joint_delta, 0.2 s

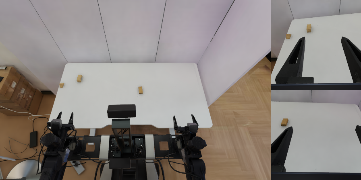R joints 1 1 -2 8 2 -1, 117 -325 241, 100 4 -9, 4 -100 3, 98. L joints 0 13 -1 -6 1 4, 139 330 263, 99 0 -10, -1 -100 -10, 58. Camera -154 -50 1036, 50 -1 -87, -2 -100 0

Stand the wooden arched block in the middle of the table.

L520715472415474504498
